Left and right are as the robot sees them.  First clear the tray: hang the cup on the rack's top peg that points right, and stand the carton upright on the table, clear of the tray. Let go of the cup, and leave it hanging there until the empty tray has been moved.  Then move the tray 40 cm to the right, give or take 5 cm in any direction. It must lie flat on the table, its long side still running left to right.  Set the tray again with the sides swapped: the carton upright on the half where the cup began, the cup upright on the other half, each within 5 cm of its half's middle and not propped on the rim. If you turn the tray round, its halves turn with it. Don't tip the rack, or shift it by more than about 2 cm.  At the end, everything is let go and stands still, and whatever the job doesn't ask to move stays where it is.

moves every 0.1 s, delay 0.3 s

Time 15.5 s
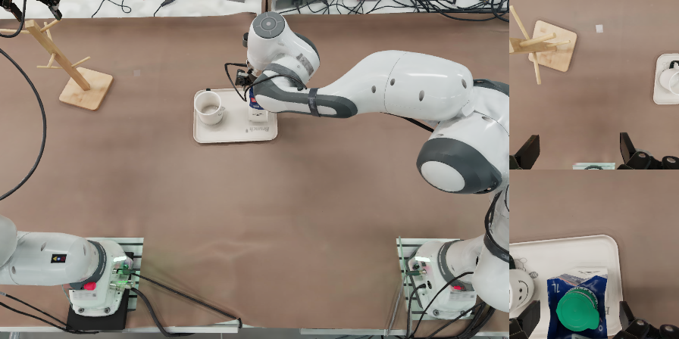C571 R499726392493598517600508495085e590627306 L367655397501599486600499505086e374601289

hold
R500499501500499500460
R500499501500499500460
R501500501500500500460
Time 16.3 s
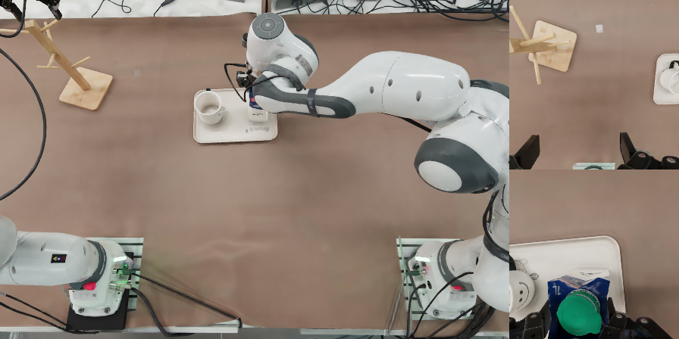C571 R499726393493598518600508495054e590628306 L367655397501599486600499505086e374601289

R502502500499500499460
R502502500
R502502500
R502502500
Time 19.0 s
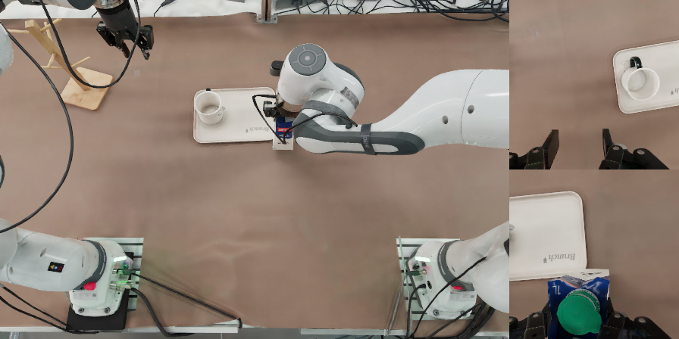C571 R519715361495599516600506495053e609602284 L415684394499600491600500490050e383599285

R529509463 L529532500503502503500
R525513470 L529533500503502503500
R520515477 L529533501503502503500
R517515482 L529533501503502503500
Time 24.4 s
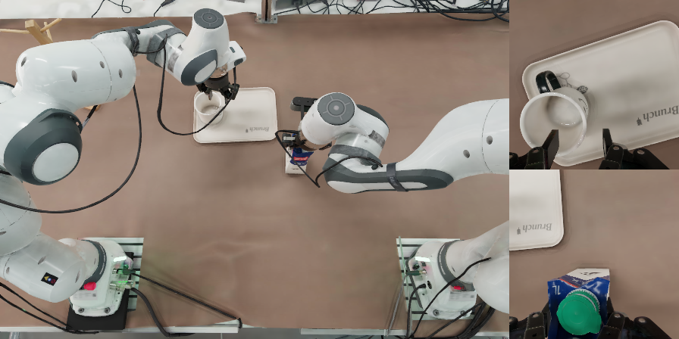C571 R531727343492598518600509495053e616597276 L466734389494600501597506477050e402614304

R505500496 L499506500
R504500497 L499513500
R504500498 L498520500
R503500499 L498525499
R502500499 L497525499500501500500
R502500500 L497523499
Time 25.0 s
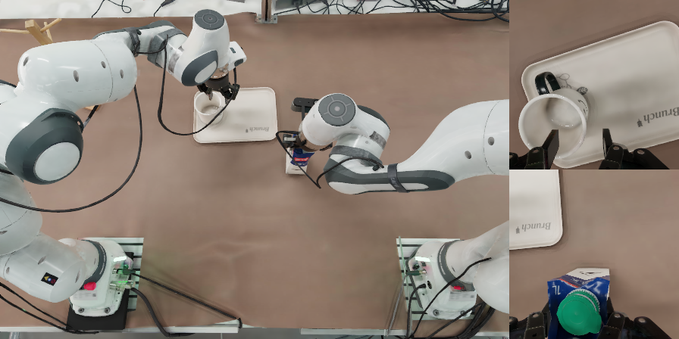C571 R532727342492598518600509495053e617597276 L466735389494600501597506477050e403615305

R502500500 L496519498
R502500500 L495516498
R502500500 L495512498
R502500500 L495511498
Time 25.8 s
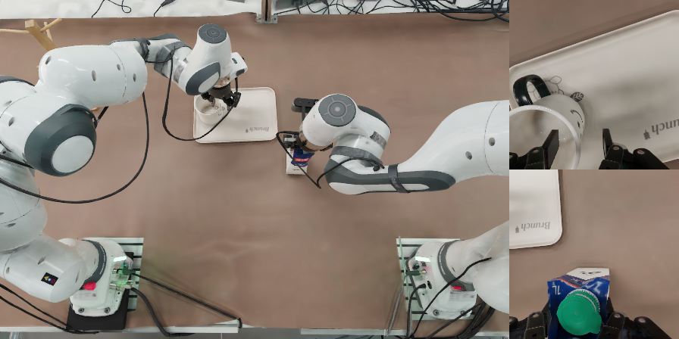C571 R532727342492598518600509495053e617597275 L466747390495600501597505476050e405620309

L495501497
L495500497
R500500501500499500533 L495500497500500501460
R500500501500499500533 L495500497500500501460
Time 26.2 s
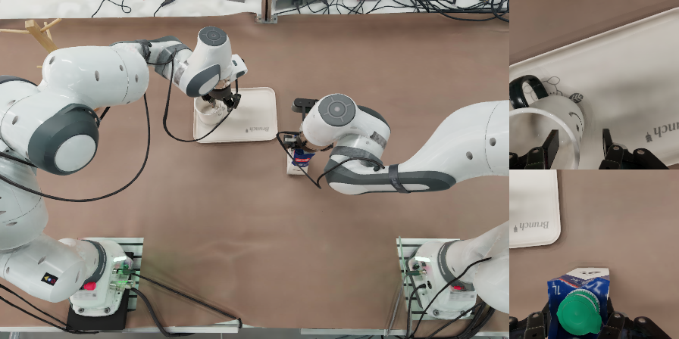C571 R532727341493598517600508495053e617597275 L466749390495600501597505476050e405621310

R500500501500499500533 L495500497500500501460
R497499502501499501526 L495500497500500501465
R493496504501499502513 L495500497500500501480
R492496504501499503500 L496500497500500500491
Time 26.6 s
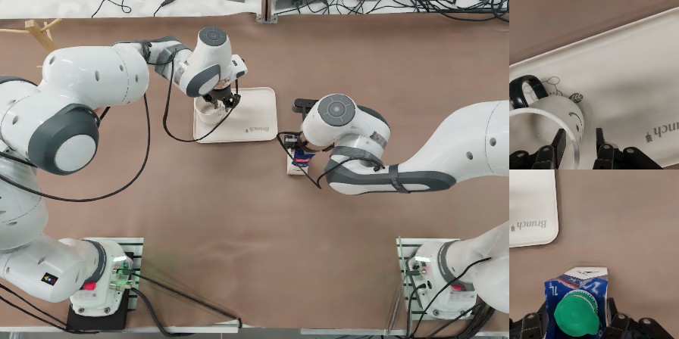C571 R534728341495598517600506495065e617597275 L466749390495600501597505476027e405621310

R492496504501499503500 L497500496500500500494
R492496503501499503500 L497499496500500500494
R491496503501499503500 L497500496500500500494
R491496503501499503500 L497499496
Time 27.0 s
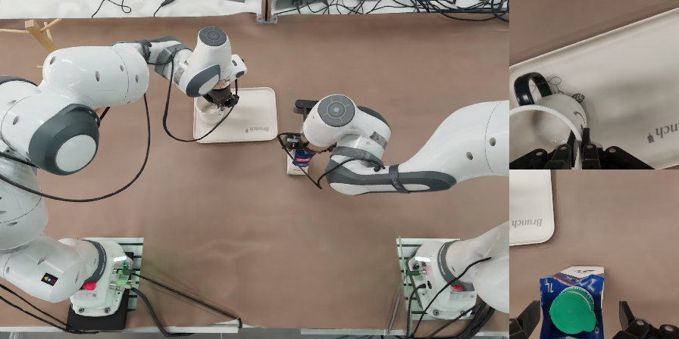C571 R535728341496599516600505495085e617597275 L466749390494600501597506476006e405621310

R492496503501500503500 L497499496
R492496503501500503500 L497499496
R492496503501500503500 L497499496
R492496503501500503500 L497493496
R492496503501500503500 L497486496
R492490502501500503500 L495474498501500500494
R493484501 L493462499502500500494
R495478499 L484453504507498501494
R497475497 L475448508511497502494
R499474495 L465452512516495503494
R500474493 L460457514519495503494
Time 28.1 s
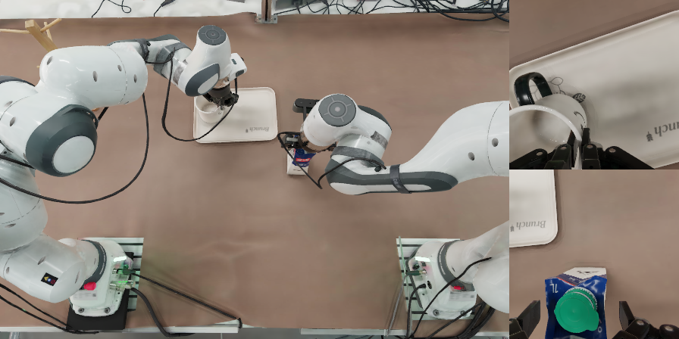C571 R533727341494598518600507496085e618596274 L466746390494600502597506476006e405619308

R501471492 L459462514520494503494
R501468491 L459465513520494503494
R499463497497499500500 L460466513520494502494
R495460502496498499500 L461465514520494502494
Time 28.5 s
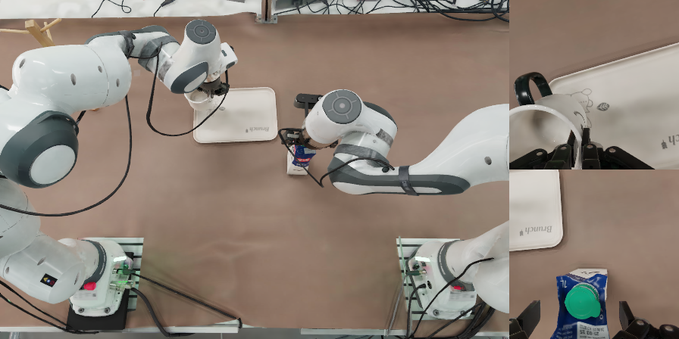C571 R533720341493598519600508496085e621595271 L457735396491598518598513482006e401612301

R489469517493497498500 L461465515521494502494
R483480530491497498500 L461464516521495502494
R479492540489497498500 L462464516521495502494
R475503547489496497500 L462463516520495502494
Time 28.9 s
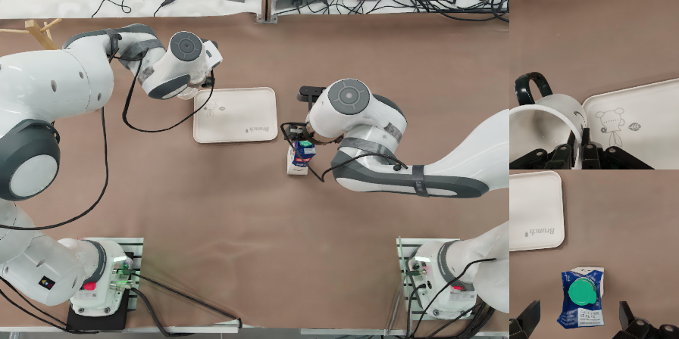C571 R534710341494598519600506497085e625594267 L445728402485592537598519492006e397607295

R471513549488496497500 L462463517520494502494
R468519549488496497500 L463462518521494502494
R468525548489497497460 L463462519521494502494
R469529546490497498460 L463461520521494502494
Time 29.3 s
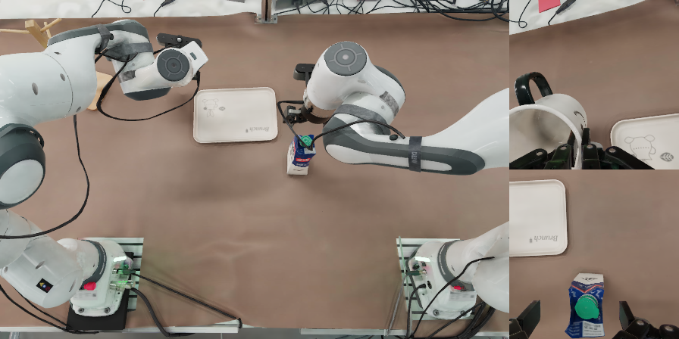C571 R533703351496599512600504500085e622595272 L433722407480581555597523502006e394603290

R470535541492498499460 L462460521521494503494
R472539537493499499476 L460459522522494504494
R475543532494499500491 L460458522522493504494
R477545530495499500500 L461457522523493504494
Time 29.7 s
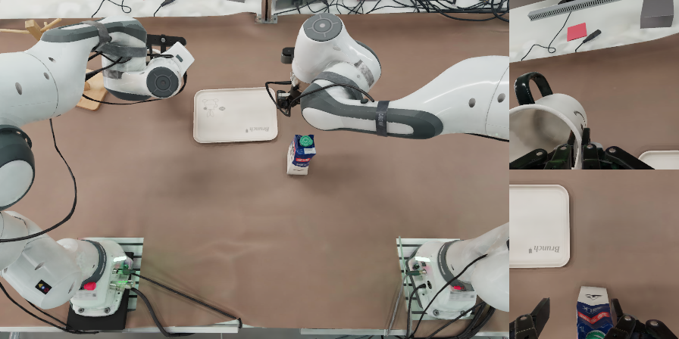C571 R528708364500600505600500503061e612601284 L422716413475568569596523512006e391602288

R478547529496499501500 L461456522523493504494
R478547529497500501500 L461456522523494504494
R478548530 L461456522523494504494
R478549531 L460456522523494504494
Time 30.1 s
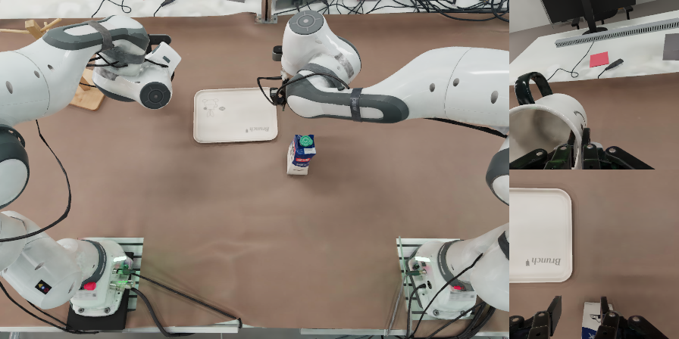C571 R525719373501600502600499504044e605608294 L410709419468552579595523523006e390601287

R478548530 L461459519521494504494
R479546529 L462463517518495504494
R480542527 L464470513514496504494
R481538525 L466474511512497503494
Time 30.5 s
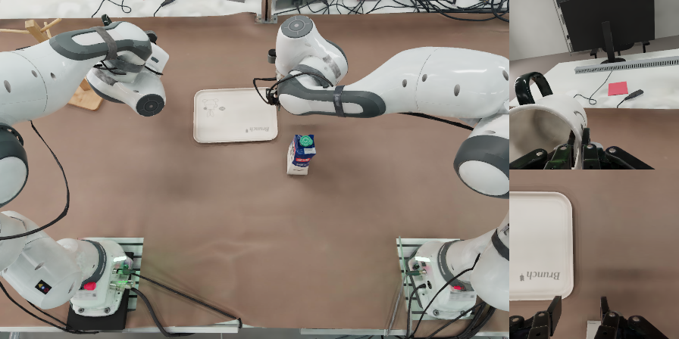C571 R522731379502600501600498503044e599616301 L399702424462534586592519533006e389601287

R482533522 L469479509509498503494
R483530519 L472481507507498502494
R485523515 L480482506506499502494
R486522513 L483481506505499502494
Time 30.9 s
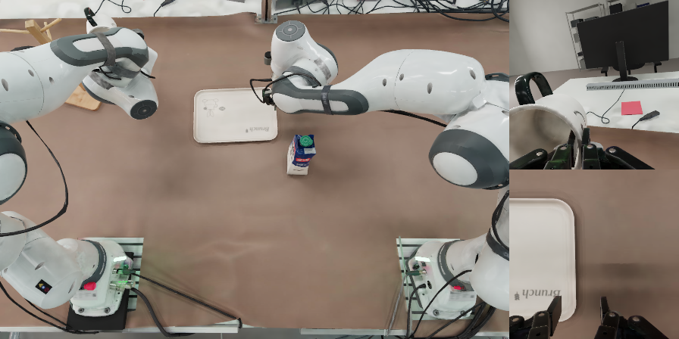C571 R520740385502600500600498503044e595624307 L389697427458523588591517539006e388601288

R487520512 L485481505505499503494
R489519511 L486481505505499503494
R489519511 L486481505504499503494
R489520511 L485481504504499502494
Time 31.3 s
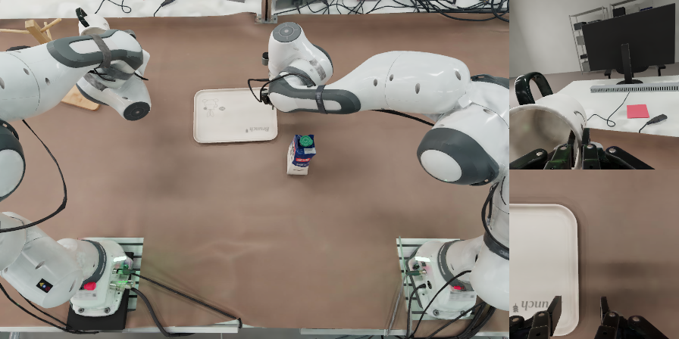C571 R518745388501600500600499503044e593628310 L384698427458521588590516540006e387601288

R489518509 L487481505504500502494
R489519509 L487481504504500502494
R489520509 L486481504504500502494
R490518508 L489481504504500502494
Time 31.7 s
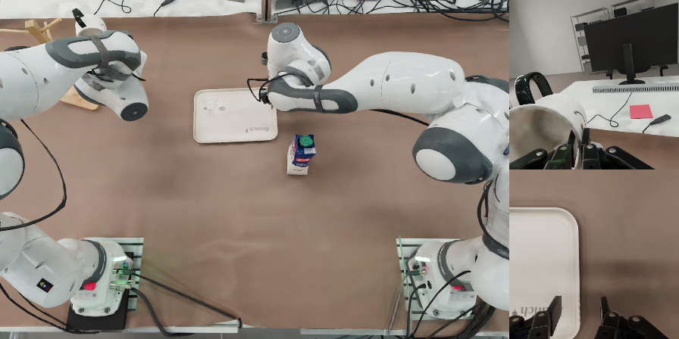C571 R518747390501600500600499503044e592631311 L381698427457521588590516540006e387601288

R491516507 L491480504504500502494
R491514506 L493480504504500502494
R491512506 L494479504504500502494
R491512505 L494479504504500502494
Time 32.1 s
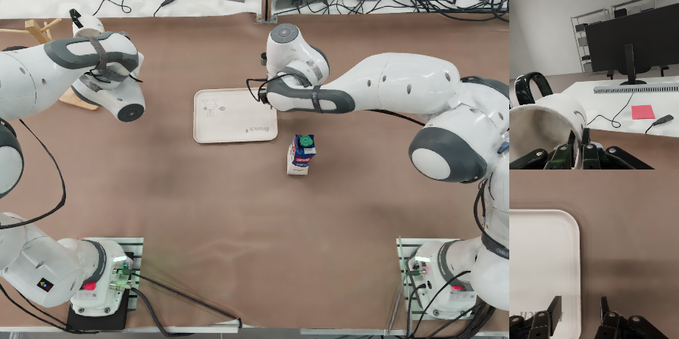C571 R517748391501600500600499503044e592632312 L379698427457520588590516540006e387601288

R492512505 L494479504504499502494
R492513504 L494479504504499502494
R492513504 L494479504504499502494
R492513504 L494479504504499502494
R492512504 L494479504504499502494
R493509503 L495481504503500501494
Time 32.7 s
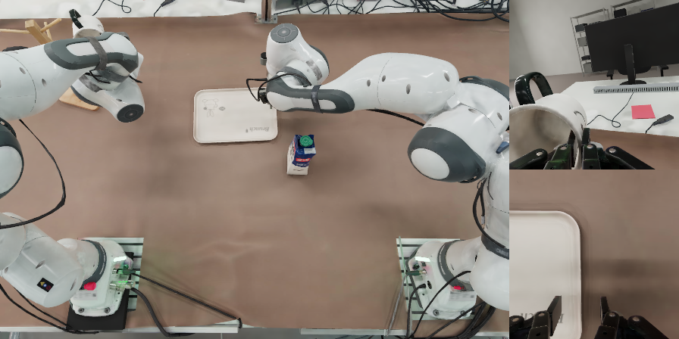C571 R517748391501600500600499503044e592633312 L379699427457520588590516540006e387601288

R495504502 L497485503
R496500500 L499490502
R496498499 L501495501
R497498499 L502499501
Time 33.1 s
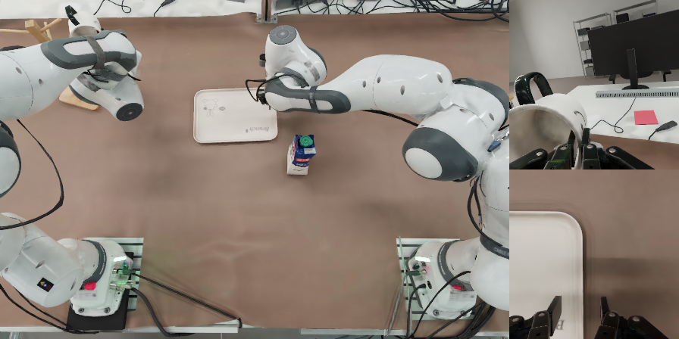C571 R516752392501600500600499504044e591636313 L377695427456517588590515541006e386601287

R497498498 L503500500
R498499498
R498499498
R498499498
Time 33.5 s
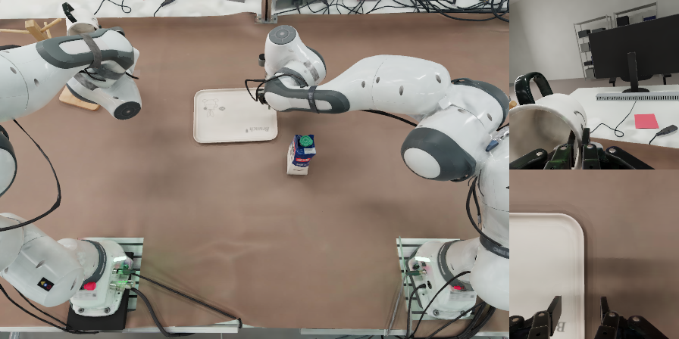C571 R516752393501600500600500504044e590636313 L377693428456516589590515541006e385600287

R498499498
R498499498
R498499498
R499499499
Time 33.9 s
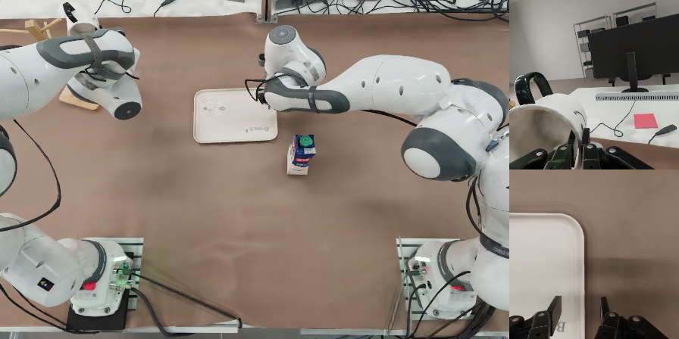C571 R515752393500600500600500504044e590636313 L377693428457516589590515541006e385600287

hold
hold
hold
hold
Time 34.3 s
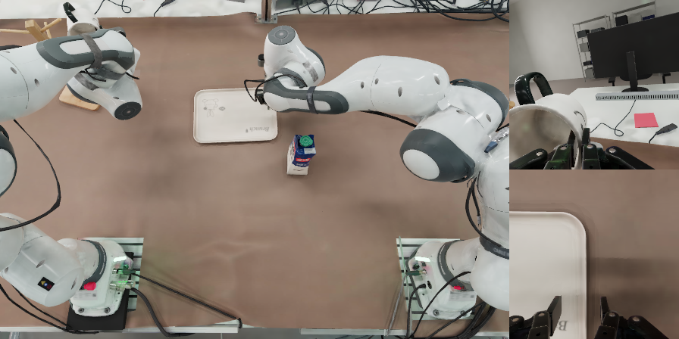C571 R515752392500600500600500504044e590636313 L377693428457517589590516541006e385600287

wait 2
L495502500500500499494
L491503499501500498494
L486504499502500497494
L484505498503500496494
R500505499 L483507497503500496494
R500510499 L483508496502499496494
R500516499 L483508495502499497494
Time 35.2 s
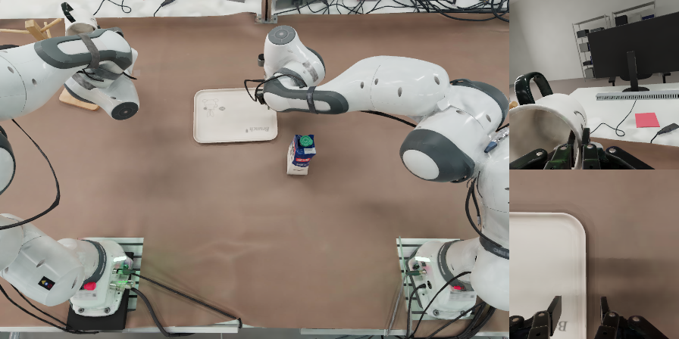C571 R515752392500600500600500504044e590636313 L375694428457516589590516541006e384600287

R501522499 L483508496501500497494
R501524500 L482508496501500497494
R501523500 L482508496501500497494
R501516501 L486506497502499497494
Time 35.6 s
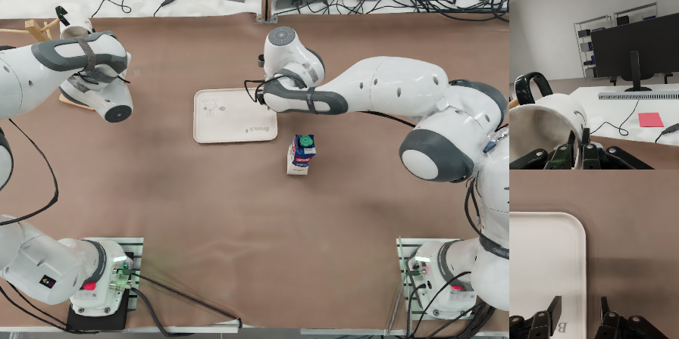C571 R515753392500600500600500504044e589637313 L370695427457516589590514541006e383600287

R500513501 L488505497502499498494
R500510501 L490505498
R499509502 L491504498
R499510502 L490505499
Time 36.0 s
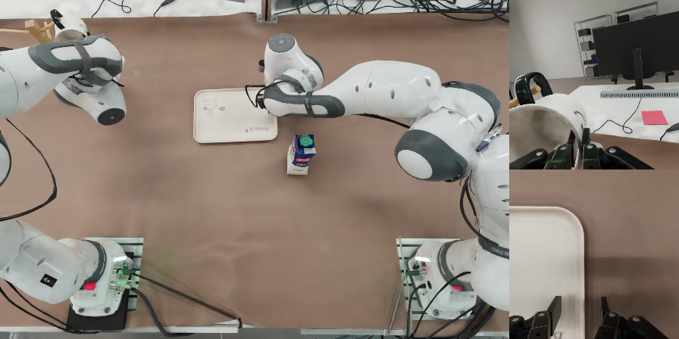C571 R515759392500600500600500504044e589640314 L366697426457517589590514541006e382600287

R499511502 L490506499502499498494
R499510502 L491505500502499498494
R499511502 L493507500
R499511502 L495508501
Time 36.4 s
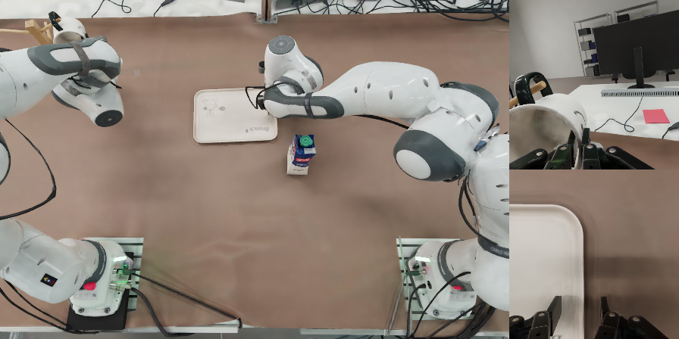C571 R515761392500600500600500504044e588640314 L364698425457517589590514541006e382600287

R499509503 L496508502
R499507503 L496507502
R499505503 L496506503
R498504503 L496505503
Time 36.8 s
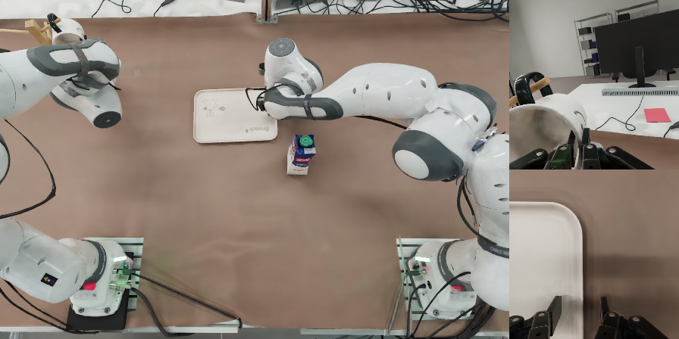C571 R515763392500600500600500504044e588641315 L363699424457517589590514541006e382600287

R498504502 L496505504
R498504502 L496505504
R498504502 L496505504
R498504502 L496505504
R499504502 L496505504
R499504502 L497505504
R499504502 L498505503
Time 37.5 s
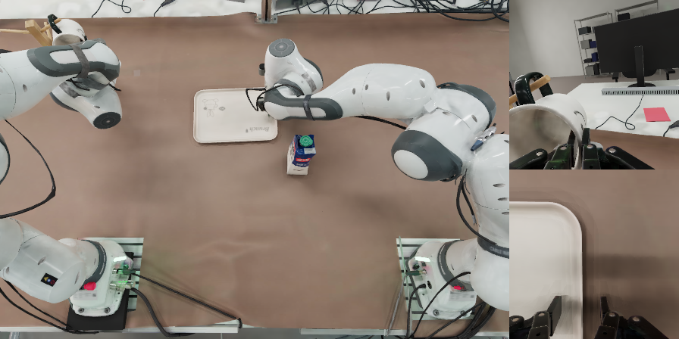C571 R516763392500600500600500504044e588642315 L363700424457518589590513541006e382600288

R499504502 L501503503
R499504502 L502501503
R499504502 L503499503
R499503502 L503499504
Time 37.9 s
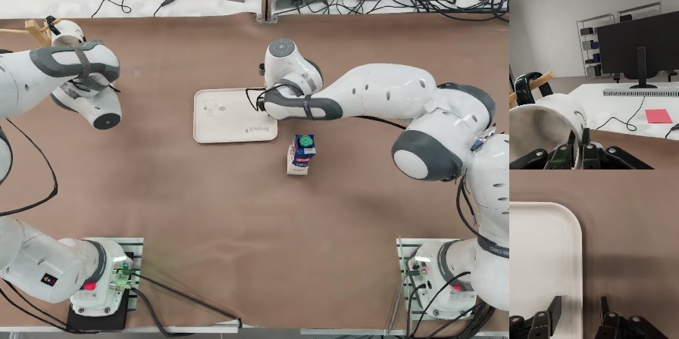C571 R516763392500600500600500504044e588642315 L362701424457517589590512542006e382601288

R499502501 L503499504
L503499504
L503499504
L503499504
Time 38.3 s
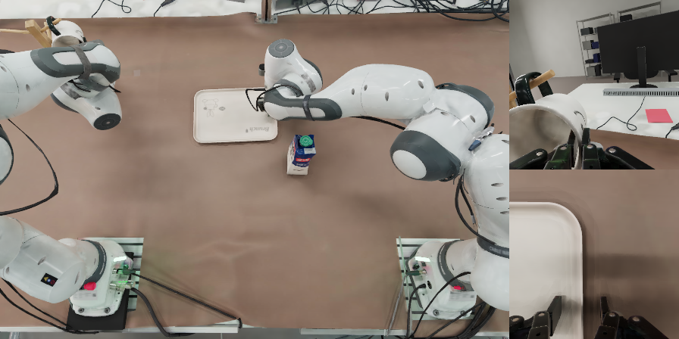C571 R515764392500600500600500504044e588643315 L361701424457517589590512542006e382601289

L503499503
L502500503
L501500503
L500501503
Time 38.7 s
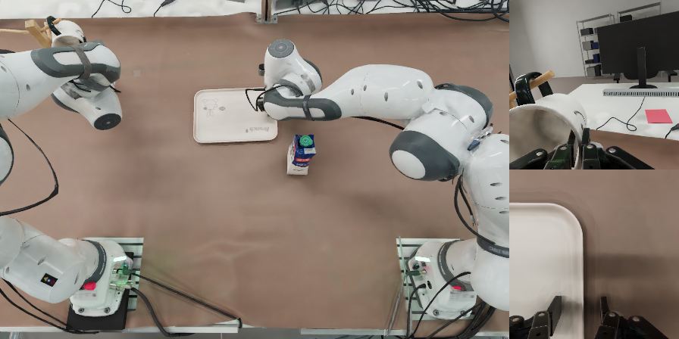C571 R515764392500600500600500504044e588643315 L362701424457517589590512542006e382601289

L499500502
L500500502
L500500502500500500534
L500500502500500500534
L500500502500500500534
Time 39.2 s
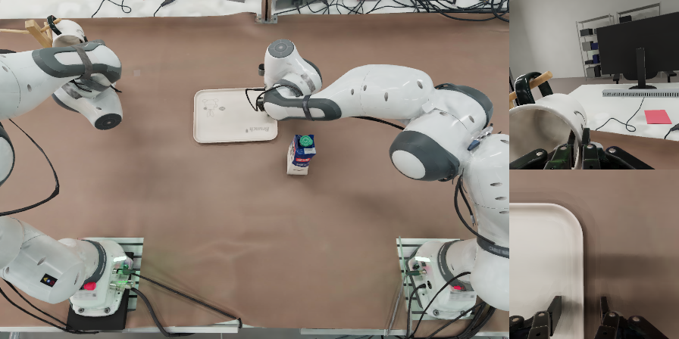C571 R515764392500600500600500504044e588643315 L362701424457516589590512542006e383601289

L500504500499500499523
L501507498498500499511
L501507498
L501507498
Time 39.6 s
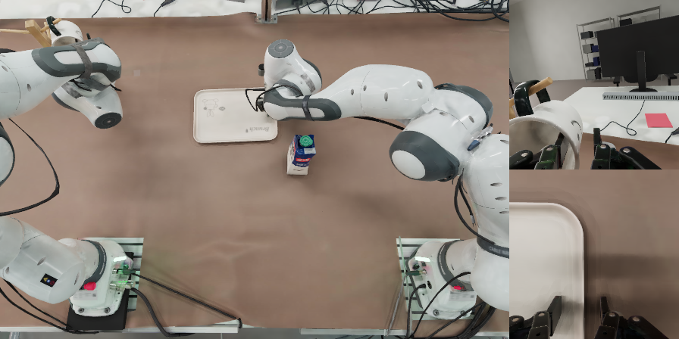C571 R515764392500600500600500504044e588643315 L362699425457515589590512542034e383601289

L500507498
L500507498
L500507498
L501507498
L501507498
L501507498
L501507498
L503506493
L505505489
L506502483
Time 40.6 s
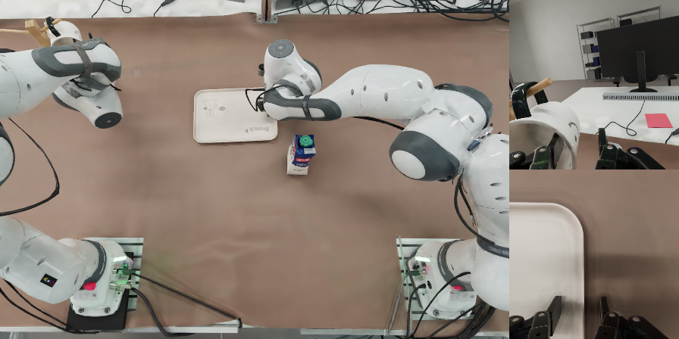C571 R515764392500600500600500504044e588643315 L362699425457515589590512542040e383601289

L507501479
L507497476
L506493474
L504491477
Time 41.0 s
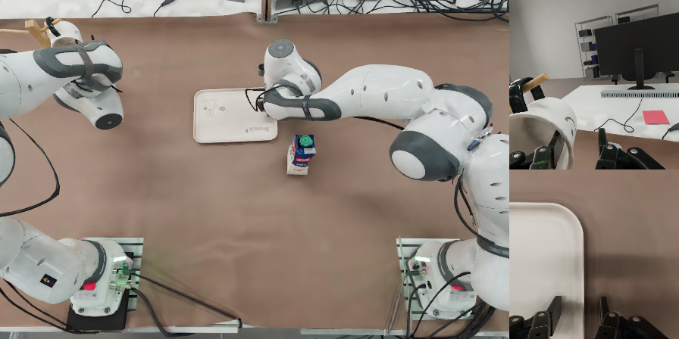C571 R515764392500600500600500504044e588643315 L364701424458516589591512541040e383601289

L503490477
L502490478
L500491480
L500491480
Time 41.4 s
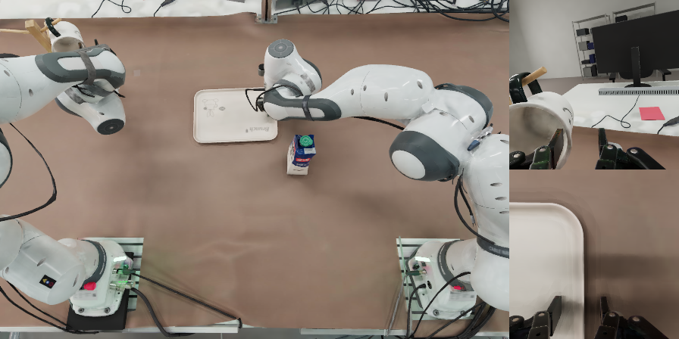C571 R515764392500600500600500504044e588643315 L366702421459517590591512539040e383600287

L501491479
L502491479
L502491478
L501491480500497500500
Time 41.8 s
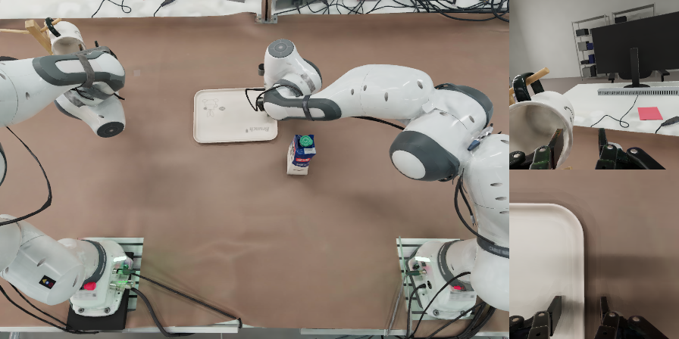C571 R515764392500600500600500504044e588643315 L367701419460517590591512539040e382599285

L499491482500497501500
L498492484500497501500
L498492486500497501500
L498492486500497501500
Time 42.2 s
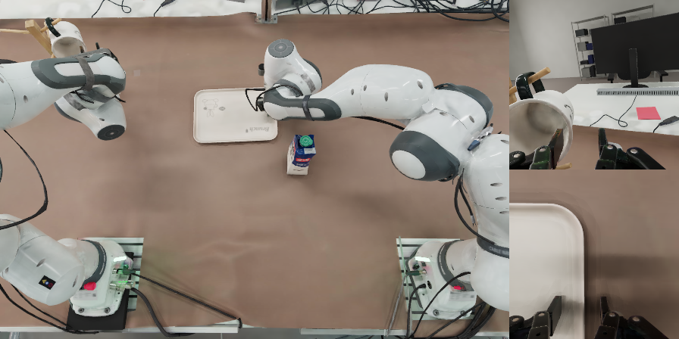C571 R515764392500600500600500504044e588643315 L368701417460517590592511539040e381599284

L498492487500497501500
L498492487500497501500
L498492487500497501500
L499492487500497501500
L499493487500497501500
L499493488
L497494489
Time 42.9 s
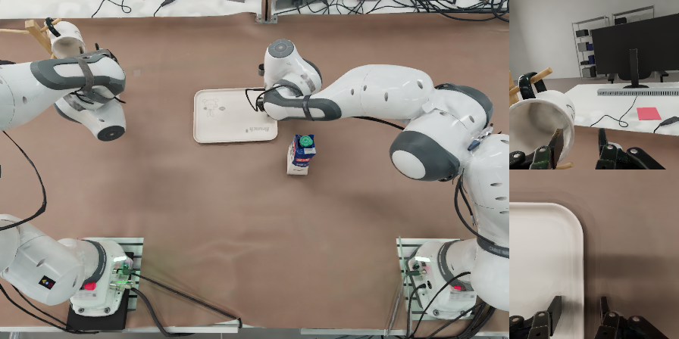C571 R515764392500600500600500504044e588643315 L368701417460516590591511539040e381598283

L497495490
L497495491
L497495491
L497495492
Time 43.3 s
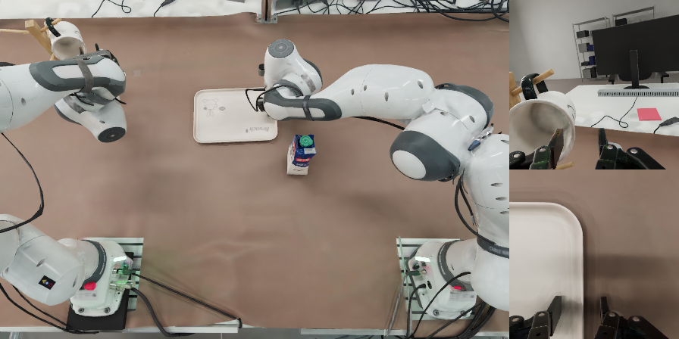C571 R515764392500600500600500504044e588643315 L368700416459516590591511539040e381598282

L497495492
L497495492
L497495492
L497495492
L498495492
L498496494
L498498496
L497500498
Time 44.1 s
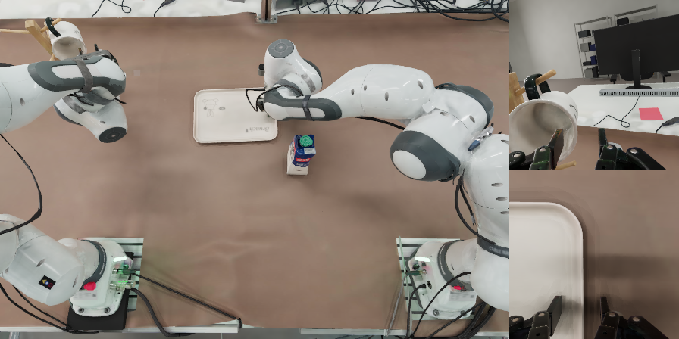C571 R515764392500600500600500504044e588643315 L368700415458516590591512540040e380598282

L497501499
L497501500
L497501500
L498501500
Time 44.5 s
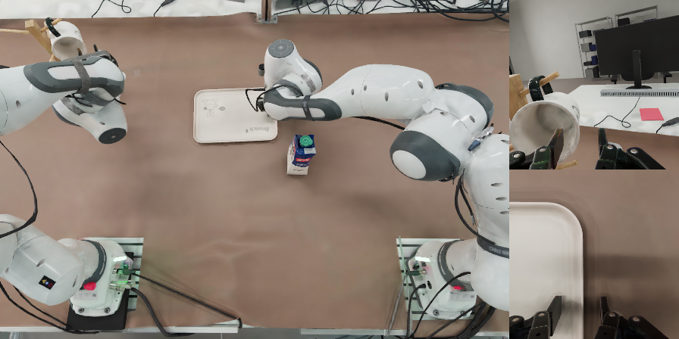C571 R515764392500600500600500504044e588643315 L368699414458516589591512541040e379597280

L498501500
hold
hold
hold
R500500501500500500460
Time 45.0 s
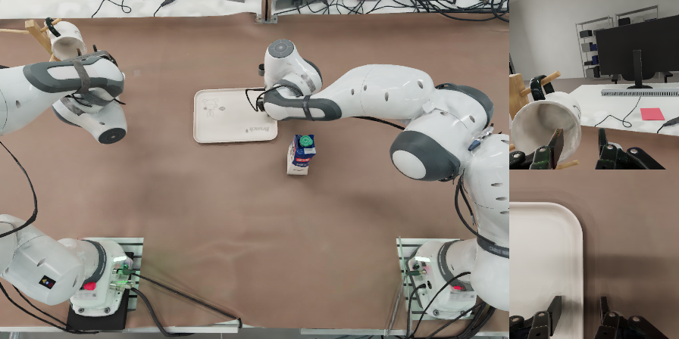C571 R515764392500600500600500504044e588643315 L368699414457516589590512541040e379597280

R500500501500500500460
R500500500500500500460
R500500500500500500472
R500501500500500500487
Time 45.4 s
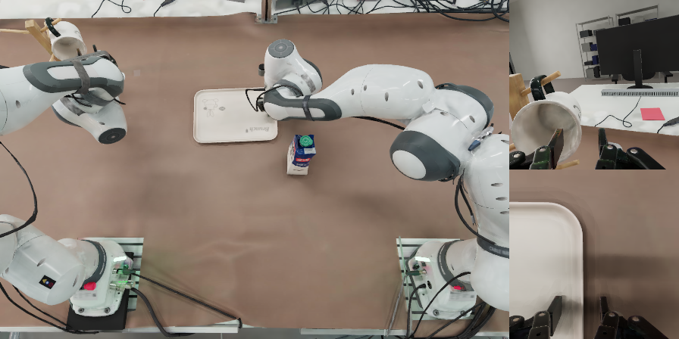C571 R515764392500600500600500504036e588643315 L368699414457516589590512541040e379597280

R500501500500500500493
R500501500500500500493
R500501500500500500493
hold
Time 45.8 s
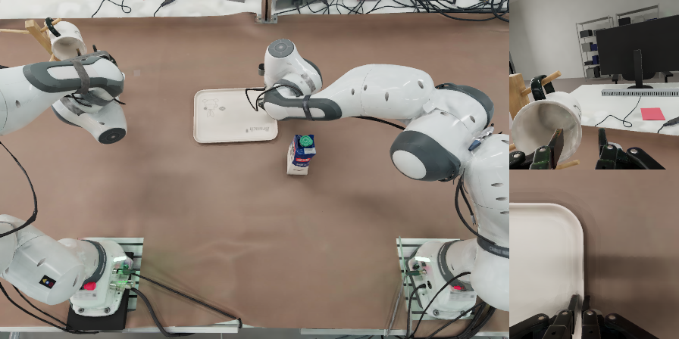C571 R515764392500600500600500504006e588642315 L367699413457516589590512541040e379597280

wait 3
R502495500
R504488500
R510481500
R516476500
R527477499
R536481499
R542488498
R545493498
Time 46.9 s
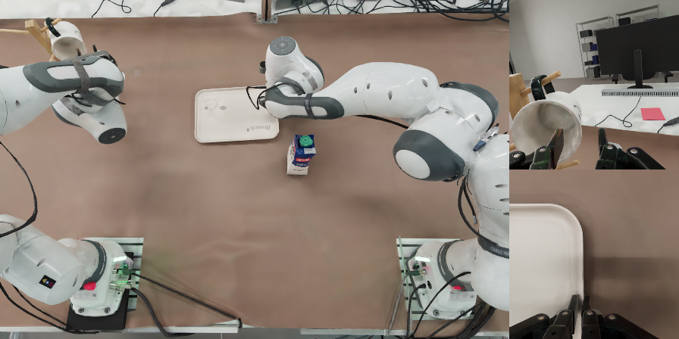C571 R517761393500600501600500503006e589640314 L367699413457516589590512541040e379597280

R545496497
R545497497
R544496496
R544496496
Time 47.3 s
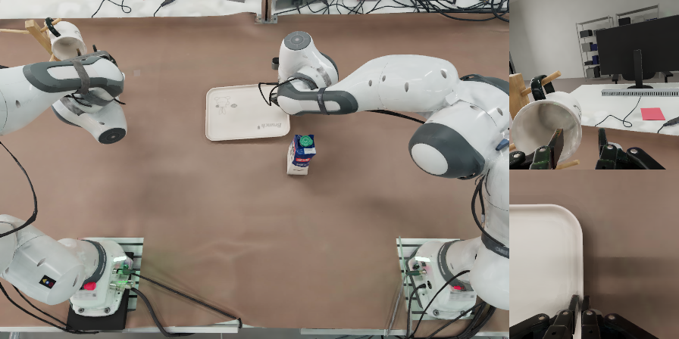C571 R528757393501600500600499502006e594632313 L367699413457516589590512541040e379597280

R543495497
R543495497
R543495497
R542495497
